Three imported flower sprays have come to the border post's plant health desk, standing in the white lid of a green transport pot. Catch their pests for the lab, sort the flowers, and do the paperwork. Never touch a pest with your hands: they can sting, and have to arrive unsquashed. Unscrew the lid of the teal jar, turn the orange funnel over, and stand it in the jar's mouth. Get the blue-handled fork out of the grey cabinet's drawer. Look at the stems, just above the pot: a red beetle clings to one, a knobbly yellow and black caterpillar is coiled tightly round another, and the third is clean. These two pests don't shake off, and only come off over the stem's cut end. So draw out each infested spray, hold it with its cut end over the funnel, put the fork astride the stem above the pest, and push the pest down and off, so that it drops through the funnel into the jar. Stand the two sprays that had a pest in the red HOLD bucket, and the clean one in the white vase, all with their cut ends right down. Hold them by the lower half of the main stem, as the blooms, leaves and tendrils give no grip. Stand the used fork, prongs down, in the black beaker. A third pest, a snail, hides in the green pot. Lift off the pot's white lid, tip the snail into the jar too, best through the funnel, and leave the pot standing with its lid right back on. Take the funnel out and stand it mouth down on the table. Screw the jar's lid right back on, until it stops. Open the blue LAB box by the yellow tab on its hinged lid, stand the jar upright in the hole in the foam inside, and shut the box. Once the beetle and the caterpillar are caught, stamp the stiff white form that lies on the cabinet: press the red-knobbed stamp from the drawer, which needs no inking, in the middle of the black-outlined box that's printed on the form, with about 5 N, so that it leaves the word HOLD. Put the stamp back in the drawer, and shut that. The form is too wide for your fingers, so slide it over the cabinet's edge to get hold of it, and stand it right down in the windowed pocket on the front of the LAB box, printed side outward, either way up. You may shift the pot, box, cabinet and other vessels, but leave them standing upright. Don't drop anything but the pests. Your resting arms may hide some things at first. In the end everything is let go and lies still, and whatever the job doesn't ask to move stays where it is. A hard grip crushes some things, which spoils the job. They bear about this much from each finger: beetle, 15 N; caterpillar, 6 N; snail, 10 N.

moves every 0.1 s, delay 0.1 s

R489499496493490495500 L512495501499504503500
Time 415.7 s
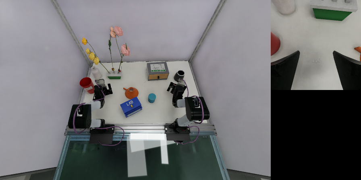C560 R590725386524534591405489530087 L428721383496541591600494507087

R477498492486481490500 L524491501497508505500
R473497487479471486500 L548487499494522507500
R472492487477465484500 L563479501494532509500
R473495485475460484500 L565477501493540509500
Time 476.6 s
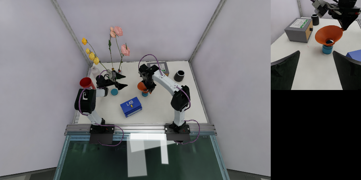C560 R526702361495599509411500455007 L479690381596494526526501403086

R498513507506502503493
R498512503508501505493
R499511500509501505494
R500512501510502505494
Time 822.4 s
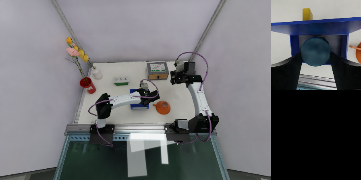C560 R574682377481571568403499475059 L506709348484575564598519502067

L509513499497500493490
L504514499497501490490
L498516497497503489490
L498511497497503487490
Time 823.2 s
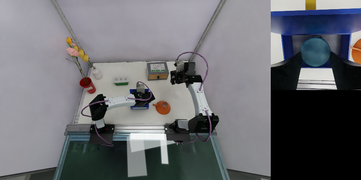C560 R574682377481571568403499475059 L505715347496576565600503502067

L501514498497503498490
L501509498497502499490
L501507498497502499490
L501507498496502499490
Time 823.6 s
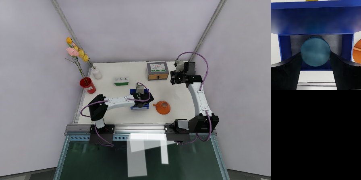C560 R574682377481571568403499475059 L505717347498576565600502502067

L501507498496502499490
L502505498497501499490
L503503497498501499490
L503503497
L502503498
L502503498
L502503498
L503503497
L503503497
L503503498
L502503498
L502503498
L503503497
L503503497
L503503498
L502503498
L502503498498501499516
L503503498498501499516
L503503497498501500514
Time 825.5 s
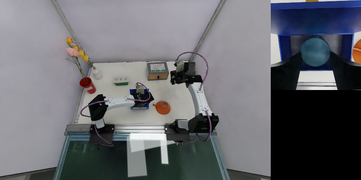C560 R574682377481571568403499475059 L505717347498576565600502502074

L503503498
L503503498
L502503498
L503503498
L503503498
L502503498
L502503498
L503503498
L503503498
L503503498
L504491492497501499500
L506478487496502498500
L505466480495502498500
L505458474495501497500
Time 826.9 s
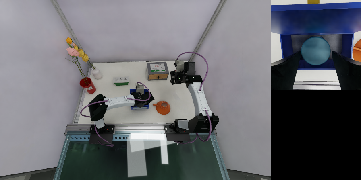C560 R574682377481571568403499475059 L505715347497576565600502502081

L503454487490501499492
L501453504485500502492
L498448521482501501473
L493451530481502502479
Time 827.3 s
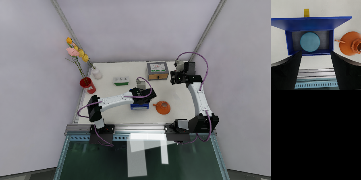C560 R574682377481571568403499475059 L510696346503578562600494502071

L485469530480505505468
L485481528480508506482
L486503529478509508486
L489518531477509509500
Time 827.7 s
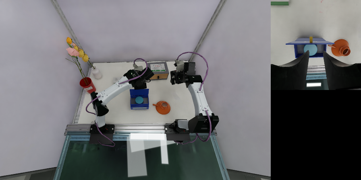C560 R574682377481571568403499475059 L507679361505583555599490505037

L493537524476508510500
L497548515477508509500
L500549501482507506500
L504542494488506501500
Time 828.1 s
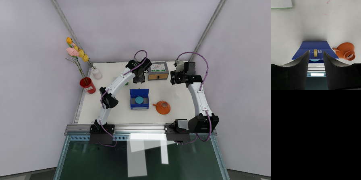C560 R574682377481571568403499475059 L505686373499591541600499504036

L506529488495504499500
L508515486500502497500
L512495479505501494500
L512484472507501493500
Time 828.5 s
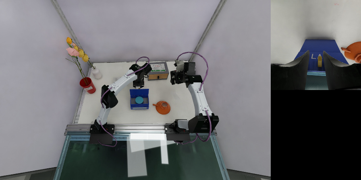C560 R574682377481571568403499475059 L503699369493594532600506502036

L510487465509500494500
L507494463510500496500
L506504465511499497500
L507510468512498497500
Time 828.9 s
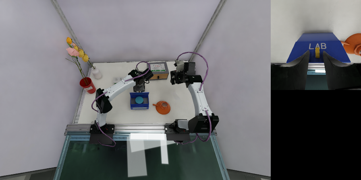C560 R574682377481571568403499475059 L504696357497592539600504499036

L507517473514497496500
L506521477515497496500
L506524484516497496500
L508525490517496495500
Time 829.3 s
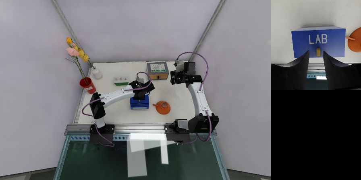C560 R574682377481571568403499475059 L504702346497587549600505498036

L508520498514496495500
L508515502512497495500
L507507505509497495500
L505505505508498496500
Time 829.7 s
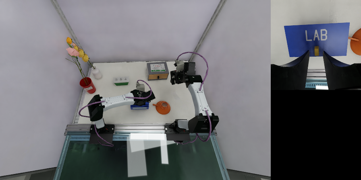C560 R574682377481571568403499475059 L505709342497581558600504500036

L503503504505498497500
L502503502503499498500
L501488500
L499474499
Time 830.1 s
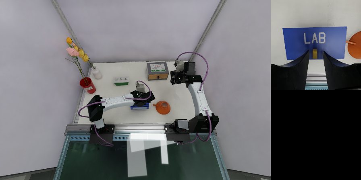C560 R574682377481571568403499475059 L506709344499578562600501501036

R496500515502501499500 L502468500498501502500
R493500531504502499500 L507465502495502502500
R486506551505504499500 L493473495488507502500
R482512566504506499500 L477489485481512504500
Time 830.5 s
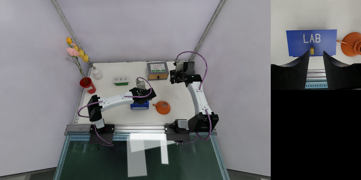C560 R573682380481570569403499474059 L509698345502578563600497501036

R479516575504509500500 L467510480475523500505
R479514579506511500500 L469513477473531491505
R480509581508512500500 L474515475477539482511
R480505582509512500500 L486513476482545475507
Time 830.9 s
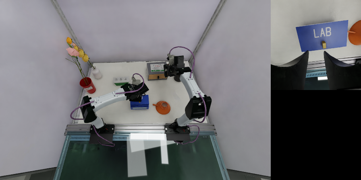C560 R565689401483570570403500477059 L497699342509588546599495488041

R481506578507513500500 L494513477492549470510
R481509574504513500500 L499510478499550467506
R481511571503512501500 L501506481509549465509
R480511570503512501500 L503499484517548463506
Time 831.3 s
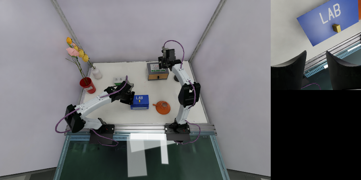C560 R558691426489565575401500485059 L486705336541587527587472458052

R483515561502511501500 L504496486524546463507
R485519553500510500500 L503493487530544464500
R488526540500509500500 L502491487535541466500
R491529532501508500500 L500490486539539467500
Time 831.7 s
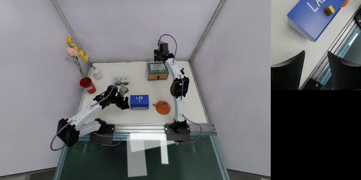C560 R551691449493558581400498492059 L480708332571567523559462428059

R498535509498507500500 L498489485542536469500
R502533496498506499500 L495489484543534471500
R503522493500505499500 L494490480538530475500
R502501495503504500500 L493491477531527478500
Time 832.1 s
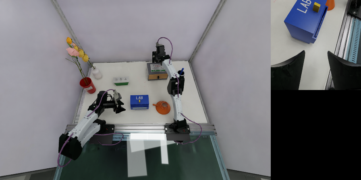C560 R550706452496563578400499496059 L475709330589540524533481408059

R500473503508503501500 L499491478521522484500
R500474502507503500500 L504492480512519488500
R500478500505503500500 L508495481505515491500
R500478500505503500500 L508497483500512492500
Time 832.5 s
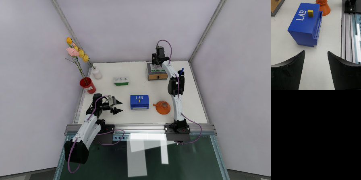C560 R551708452497562578400499497059 L472707329595526520520502402059

R501482499504502500500 L507497487499509494500
R502485499503501500500 L506495491499507495500
R502484499 L506495492500507496500
R501484499 L506495492500507495500
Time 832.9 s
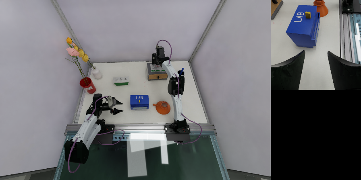C560 R551708452497562578400499497059 L472707328595524518518503402059

R501484499 L506495493499507495500
R501484499 L505495493500506495500
R501484499 L505495493499506496500
R501484499 L505495493499506496500
R501485499 L505496493499506496500
R501486499 L505495493499506496500
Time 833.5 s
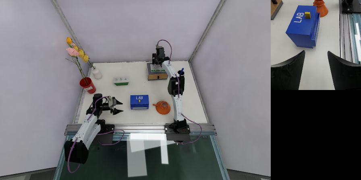C560 R551707452497562579400499497059 L472707328595524518518503402059

R502489499 L505495493499506496500
R501492500 L505495493499506496500
R501493500 L505495493499506495500
R501493500 L505495493499506496500
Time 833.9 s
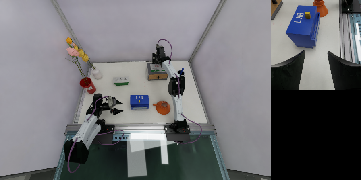C560 R551706452496561579400498497059 L472707328595524518517503402059

R501493500 L505495493499506496500
R501493500 L505496493499506496500
R501493500 L504495493499506496500
R501493500 L504496494499505496500
R501493500 L504495494499505496500
R501493500 L504495493499505496500
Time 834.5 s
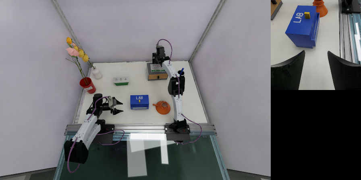C560 R551706452496561579400498497059 L472707328595524517517503402059

R501494500 L504495494499505496500
R501494500 L504495494499505496500
R501496500 L504495494499505496500
L504495494499505496500
L504495494499505496500
